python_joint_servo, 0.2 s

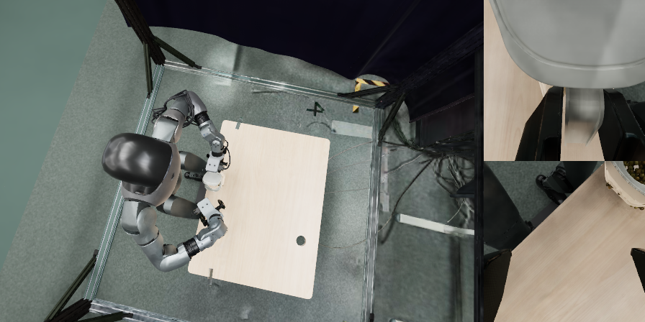R joints -43 -45 48 -1 -8 -13 82, 159 -80 130, -40 35 -85, 68 73 -2, 81. L joints -7 64 -33 -33 -9 24 -44, 140 78 125, 2 -64 -77, -100 -2 -2, 20. Camera 290 -25 1043, -5 19 -98, 97 23 0
right.servo_j([-0.753, -0.792, 0.839, -0.010, -0.146, -0.222, 1.435])
right.gripper.move(0.081)
left.servo_j([-0.127, 1.117, -0.571, -0.568, -0.158, 0.422, -0.761])
left.gripper.move(0.020)

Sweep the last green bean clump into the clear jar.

left.servo_j([-0.102, 1.004, -0.552, -0.095, -0.195, -0.096, -0.853])
left.gripper.move(0.000)
